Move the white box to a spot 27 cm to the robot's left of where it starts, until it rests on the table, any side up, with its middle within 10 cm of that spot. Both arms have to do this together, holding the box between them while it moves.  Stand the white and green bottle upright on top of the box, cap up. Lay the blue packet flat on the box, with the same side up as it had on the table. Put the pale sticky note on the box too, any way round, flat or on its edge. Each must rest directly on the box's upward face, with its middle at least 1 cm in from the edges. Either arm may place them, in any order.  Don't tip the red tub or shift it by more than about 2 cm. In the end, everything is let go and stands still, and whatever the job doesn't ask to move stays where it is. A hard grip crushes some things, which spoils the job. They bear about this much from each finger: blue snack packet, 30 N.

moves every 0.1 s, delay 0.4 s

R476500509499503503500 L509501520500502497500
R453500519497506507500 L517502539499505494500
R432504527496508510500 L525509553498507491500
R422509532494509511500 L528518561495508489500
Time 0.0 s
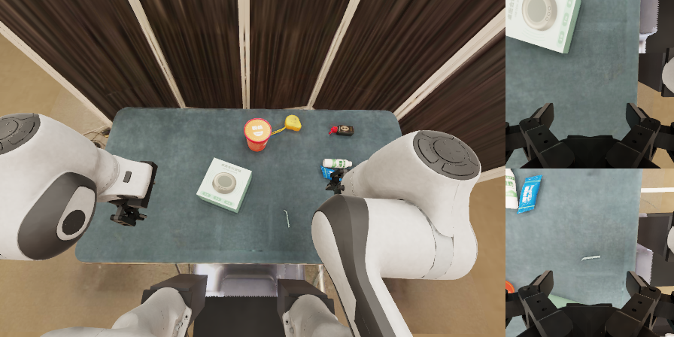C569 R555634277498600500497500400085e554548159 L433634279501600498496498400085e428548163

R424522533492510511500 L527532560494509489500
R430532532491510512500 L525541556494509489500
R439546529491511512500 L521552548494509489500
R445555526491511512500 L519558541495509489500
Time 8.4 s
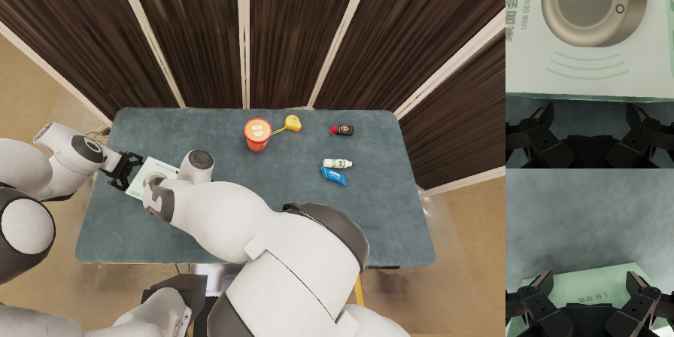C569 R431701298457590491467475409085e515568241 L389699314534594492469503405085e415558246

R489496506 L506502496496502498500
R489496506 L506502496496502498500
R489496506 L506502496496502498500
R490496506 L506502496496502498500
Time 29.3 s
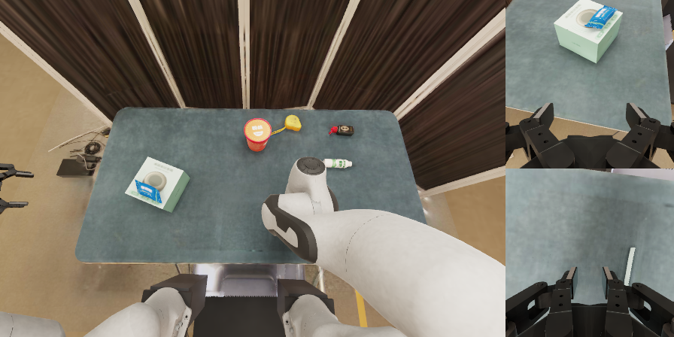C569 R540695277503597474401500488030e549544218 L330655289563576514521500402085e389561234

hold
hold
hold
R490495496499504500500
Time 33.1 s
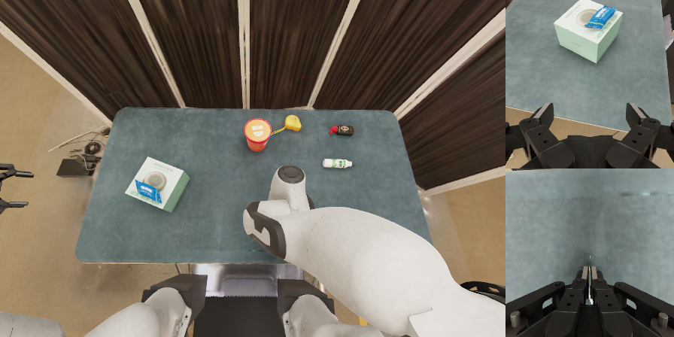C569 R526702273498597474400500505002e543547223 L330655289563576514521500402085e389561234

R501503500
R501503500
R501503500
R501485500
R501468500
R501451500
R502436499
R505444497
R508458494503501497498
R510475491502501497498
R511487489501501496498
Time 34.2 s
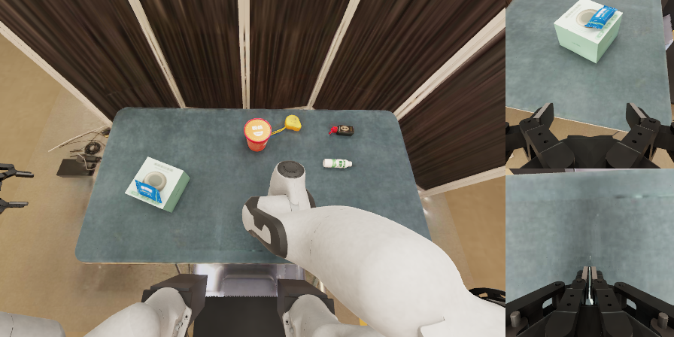C569 R524698274497596472400499505002e544546221 L330655289563576514521500402085e389561234

R512493488501501496498
R512494488501501495498
R510492491501501496498
R505491494
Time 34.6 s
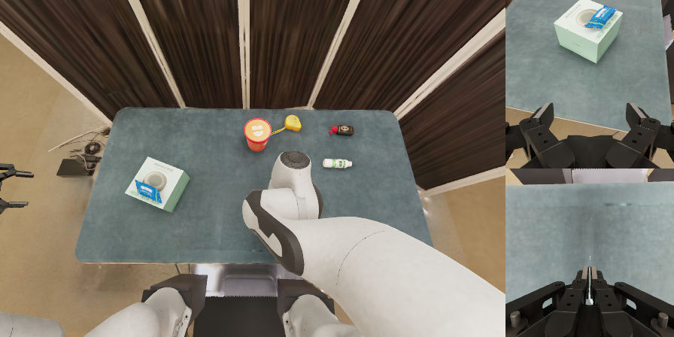C569 R523687276495596473400496504002e549542212 L330655289563576514521500402085e389561234

R501491497
R499494499
R498498500
R498501501
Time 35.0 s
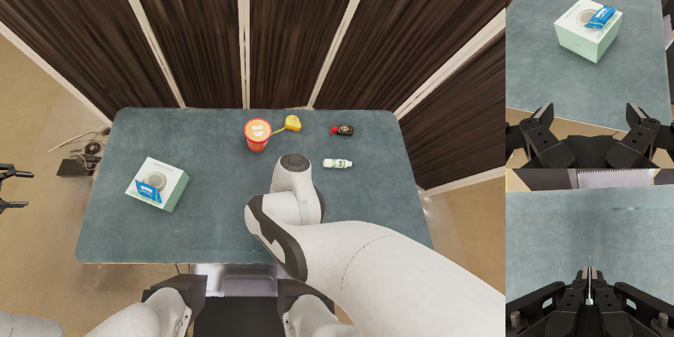C569 R526687274499596473400500505002e550542211 L330655289563576514521500402085e389561234

R498503501
R499503501
R499503501
R500503501
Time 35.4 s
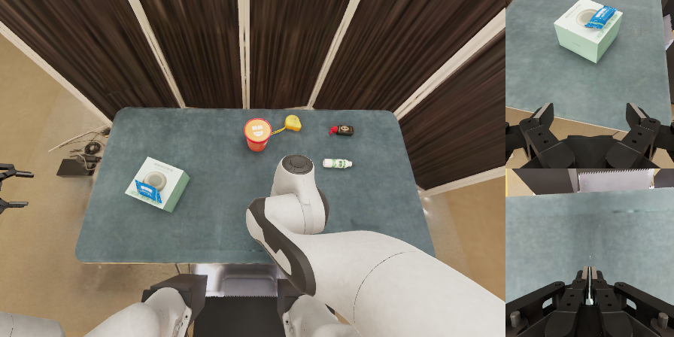C569 R526685273499597474400500506002e551541207 L330655289563576514521500402085e389561234

R500503502
R500503502
R500503502
R500503502
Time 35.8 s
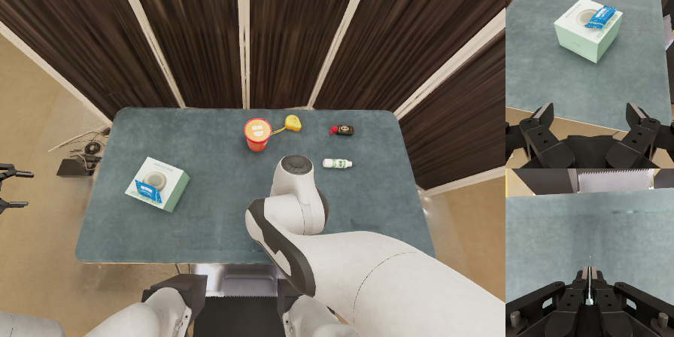C569 R526685273499597474400500505002e551541207 L330655289563576514521500402085e389561234

R500503502
R499502503
R499500504
R499500504
R499499502
hold
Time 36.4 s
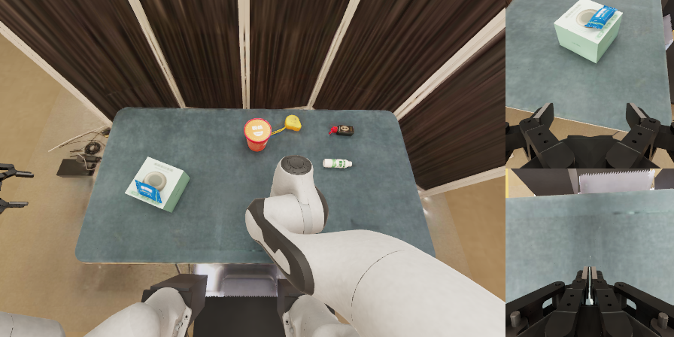C569 R526685272499596473400501505002e551541208 L330655289563576514521500402085e389561234

hold
hold
R476492508500495501498
R453484517500490501498
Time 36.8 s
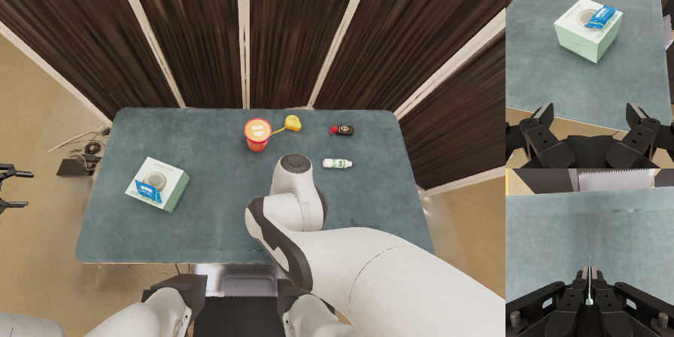C569 R526685273499596474400501505002e551542208 L330655289563576514521500402085e389561234

R432478524500486500498
R420475528499484500498
R418477529498484500498
R420480530498484500498
R423485532498485500498
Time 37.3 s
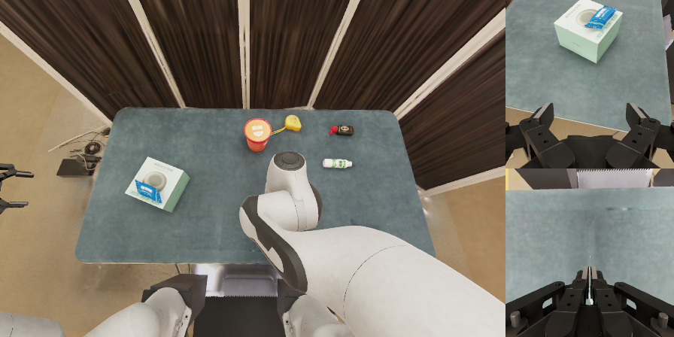C569 R520683276500597475400500500002e549542209 L330655289563576514521500402085e389561234

R424489533498485499498
R424493534498484499498
R422496534498484499498
R420499535498484499498
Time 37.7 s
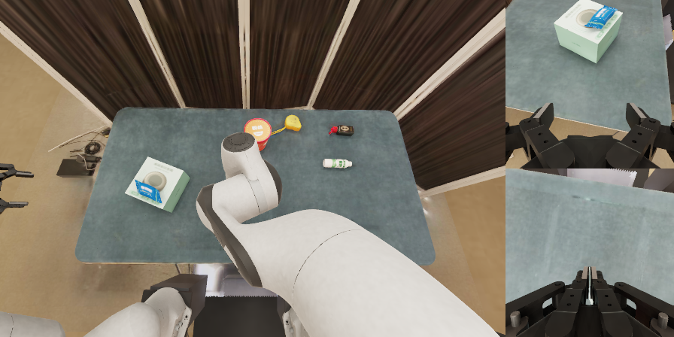C569 R495675284504597476402500482002e542544214 L330655289563576514521500402085e389561234

R419500535497483499498
R418501536497483499498
R418501537498483500498
R417500539498482501498
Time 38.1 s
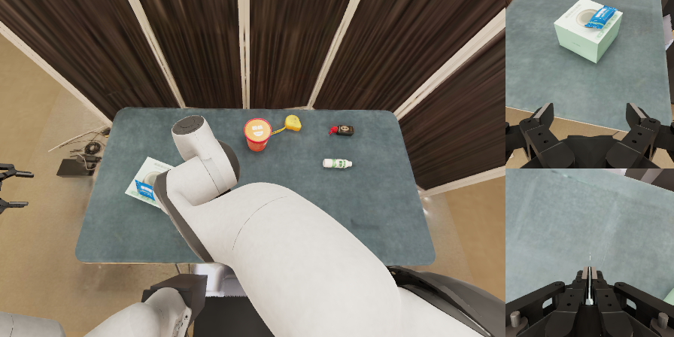C569 R472672292509597478406501467002e531550225 L330655289563576514521500402085e389561234

R417499539498481501498e445576536
R427503536497483501498e449579531
R437509533498485501498
R459515527498489501498
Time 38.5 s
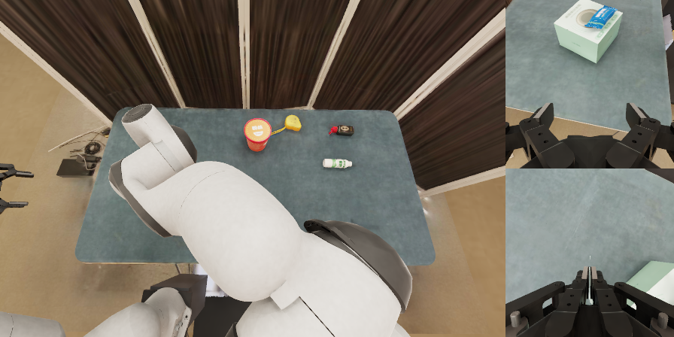C569 R448672300514597479412502453002e517563235 L330655289563576514521500402085e389561234

R477518521499492502498
R492513516499495502498
R499505512499496502498
R501503510499496503498
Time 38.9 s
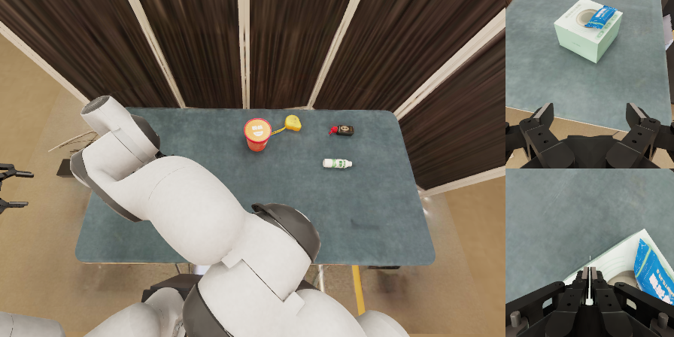C569 R427675307518596480419503441002e504581243 L330655289563576514521500402085e389561234

R501503509499496503498
R501503509499497503498
R501503509499497503498
R501503509499497503498
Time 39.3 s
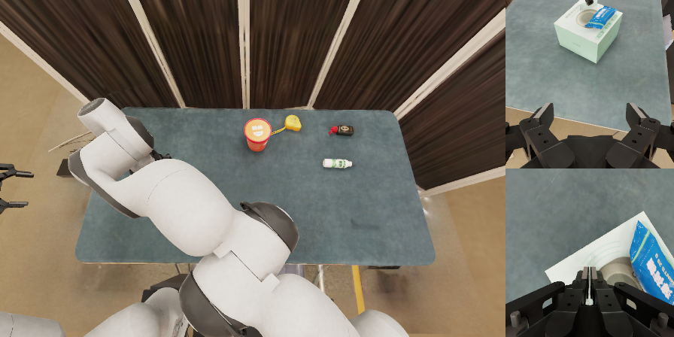C569 R423679309519596480421503439002e499591245 L330655289563576514521500402085e389561234

R501503509499497503498
R501503509499497502498
R501503509
R501503508
R501503506
R501503505
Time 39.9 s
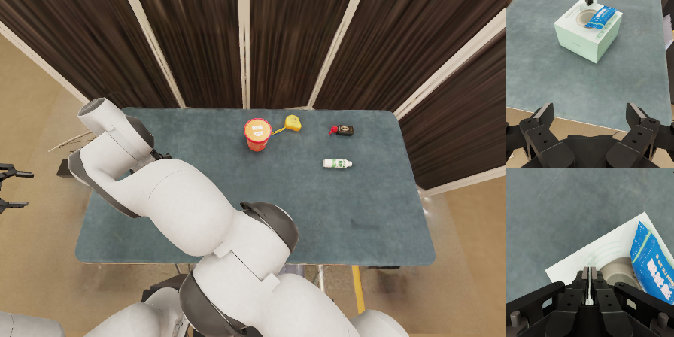C569 R423679309518596480422502437002e499591245 L330655289563576514521500402085e389561234

R501503504
R501503504
R501503503
R501503503
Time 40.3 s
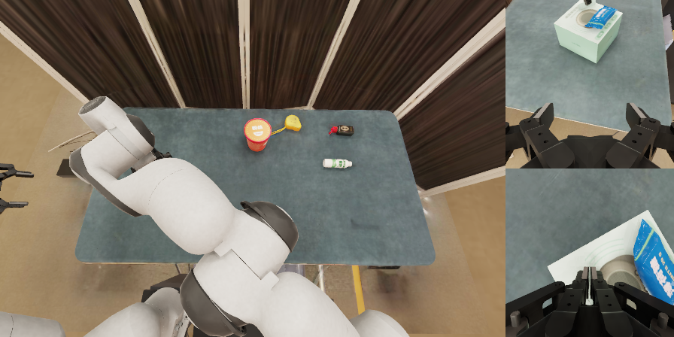C569 R423679311518596480423502436002e499592246 L330655289563576514521500402085e389561234

R501503503
R501503503
R501503503
R501503503
R501503503
R501503503
R501503503499500501522
R501503503499500501522
R501503503499500501522
R500500502499500502510
R498494500
R498494499
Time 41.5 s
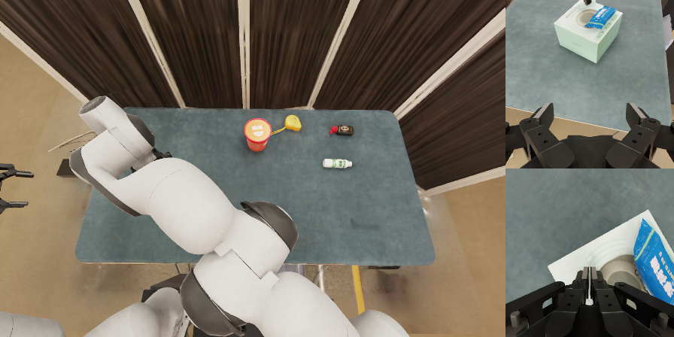C569 R423679311518596480423502436008e499592246 L330655289563576514521500402085e389561234

R498494498
R498494497
R497494496
R497494495
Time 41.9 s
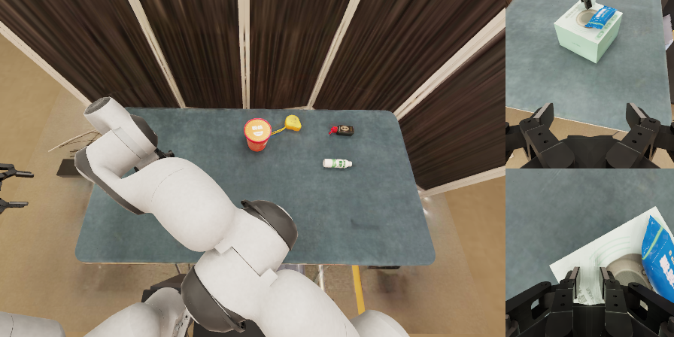C569 R423681312518596480423501436024e499593246 L330655289563576514521500402085e389561234

R498495496
R503475498
R507456500500500501500
R525452506501498503540
